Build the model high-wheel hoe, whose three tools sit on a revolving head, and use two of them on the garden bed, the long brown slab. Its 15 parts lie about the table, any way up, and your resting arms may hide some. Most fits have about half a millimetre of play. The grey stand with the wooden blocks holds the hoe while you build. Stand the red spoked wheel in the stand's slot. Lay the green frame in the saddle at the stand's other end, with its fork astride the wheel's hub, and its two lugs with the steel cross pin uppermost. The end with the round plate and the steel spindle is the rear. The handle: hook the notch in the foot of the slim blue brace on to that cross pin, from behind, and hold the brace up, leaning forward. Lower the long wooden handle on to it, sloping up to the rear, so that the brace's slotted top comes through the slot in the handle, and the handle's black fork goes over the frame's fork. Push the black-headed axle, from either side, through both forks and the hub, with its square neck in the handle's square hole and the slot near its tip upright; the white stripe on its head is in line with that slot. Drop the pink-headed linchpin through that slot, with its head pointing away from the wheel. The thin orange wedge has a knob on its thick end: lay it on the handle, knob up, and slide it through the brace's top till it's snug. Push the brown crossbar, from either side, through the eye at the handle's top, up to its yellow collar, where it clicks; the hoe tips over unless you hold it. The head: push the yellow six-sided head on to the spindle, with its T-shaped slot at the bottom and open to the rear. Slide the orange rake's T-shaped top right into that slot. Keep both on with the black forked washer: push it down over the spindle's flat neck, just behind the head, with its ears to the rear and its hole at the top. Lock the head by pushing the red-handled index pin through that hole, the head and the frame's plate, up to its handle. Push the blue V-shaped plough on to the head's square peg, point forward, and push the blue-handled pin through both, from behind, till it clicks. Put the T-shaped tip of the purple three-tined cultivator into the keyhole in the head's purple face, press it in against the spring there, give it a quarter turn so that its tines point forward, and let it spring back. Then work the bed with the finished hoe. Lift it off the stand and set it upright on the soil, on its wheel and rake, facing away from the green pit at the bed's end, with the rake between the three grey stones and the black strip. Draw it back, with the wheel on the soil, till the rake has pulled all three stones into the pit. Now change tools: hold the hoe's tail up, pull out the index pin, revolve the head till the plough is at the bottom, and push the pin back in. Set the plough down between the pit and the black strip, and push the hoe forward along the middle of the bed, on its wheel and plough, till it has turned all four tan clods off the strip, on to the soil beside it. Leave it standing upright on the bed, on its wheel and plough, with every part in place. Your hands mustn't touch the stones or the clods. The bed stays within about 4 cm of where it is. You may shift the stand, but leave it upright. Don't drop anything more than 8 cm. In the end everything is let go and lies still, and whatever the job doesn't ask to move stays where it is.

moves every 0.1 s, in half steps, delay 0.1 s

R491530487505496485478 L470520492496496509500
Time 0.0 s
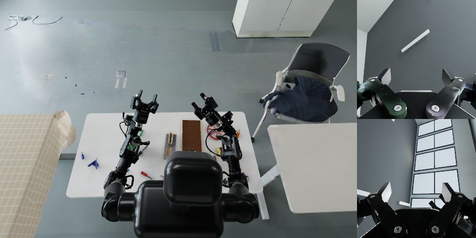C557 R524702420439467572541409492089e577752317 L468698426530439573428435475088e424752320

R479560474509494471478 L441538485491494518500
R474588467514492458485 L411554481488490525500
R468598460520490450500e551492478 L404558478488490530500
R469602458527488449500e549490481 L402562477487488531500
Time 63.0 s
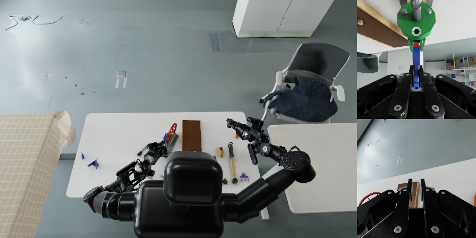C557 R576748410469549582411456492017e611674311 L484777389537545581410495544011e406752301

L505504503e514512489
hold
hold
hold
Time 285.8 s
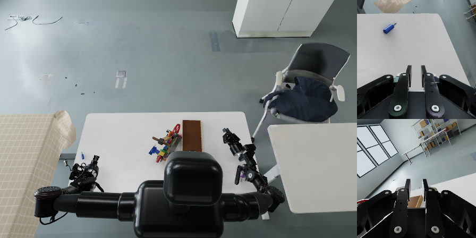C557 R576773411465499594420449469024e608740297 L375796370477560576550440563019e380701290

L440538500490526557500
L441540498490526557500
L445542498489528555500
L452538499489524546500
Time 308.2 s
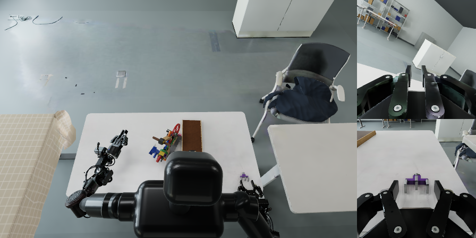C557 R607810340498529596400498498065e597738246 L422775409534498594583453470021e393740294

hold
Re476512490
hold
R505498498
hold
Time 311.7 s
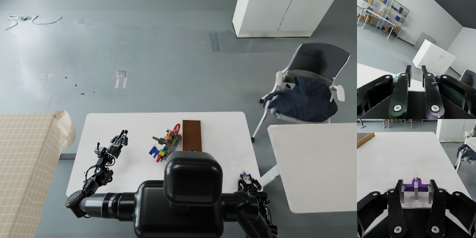C557 R606809349497529596400498497050e596741249 L422774408534498594583453469021e393740294

R502480496
R503492499
hold
hold
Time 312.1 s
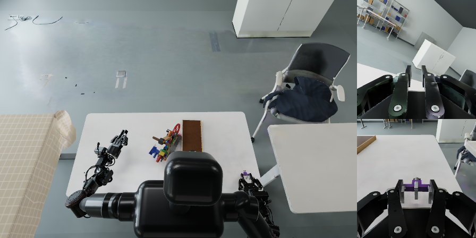C557 R606805349497529596400498497050e597738247 L422774408534498594583453469021e393740294

R504500497
R504500497
R499498502499500502490e504498502
R492498512497498510490e512494508
R481500522492496521490e523492516
R464500534489492528490e533488525
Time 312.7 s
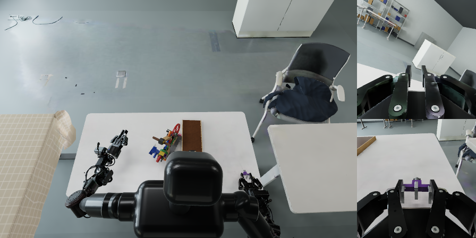C557 R606806350495531595400493497050e599737248 L422774408534498594583453469021e393740294

R449496536487488536490e541484531
R436494531483486540490e543478536
R426490524479484543490e543474536
R417486515478484545490e540472537
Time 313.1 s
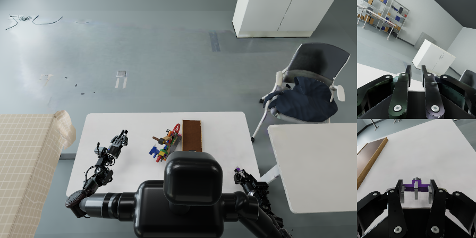C557 R594805356479539589407464493050e607733254 L422774408534498594583453469021e393740294

R418480505476484544490e538470536
R422478496475484541490e533470534
R435476493479486534490e526474528
R449478491485490526490e518480522
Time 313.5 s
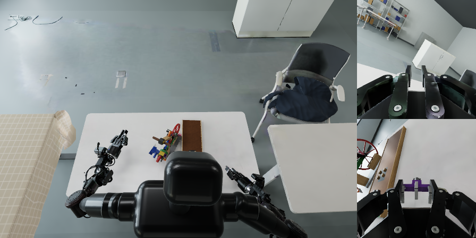C557 R578801356456544578424436494050e614728260 L422774408534498594583453469021e393740294

R470484494492494516490e511488514
R487494498497496505490e504496506
R497498501
hold
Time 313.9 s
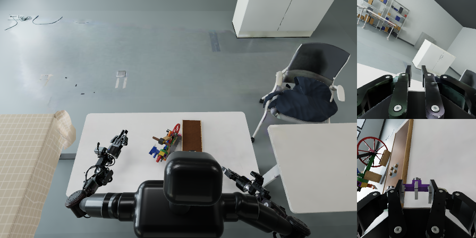C557 R573799354449544574431428495050e616725263 L422774408534498594583453469021e393740294

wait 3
R498498504499502502490e499502502
R490500506495504511490e499504506
R479500507488508521490e501506512
R467502508482510529490e503508517
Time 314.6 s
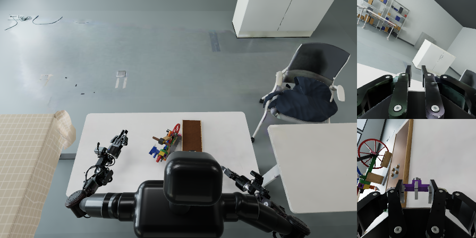C557 R571799355448543574435424499050e616726264 L422774408534498594583453469021e393740294

R455500510476508535490e502510523
R447496508472508540490e503510526
R439492506470508543490e502510528
R437486503472504544490e502510528
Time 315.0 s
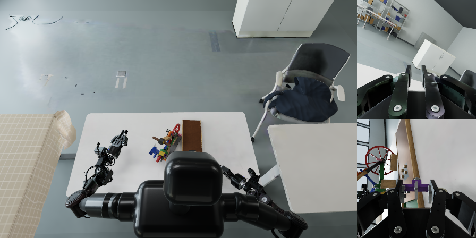C557 R562798357442542570458411519050e617727269 L422774408534498594583453469021e393740294

R437480501473502542490e502508528
R443480499475502537490e501506525
R450478498480500532490e500504522
R463482498486498524490e500504518
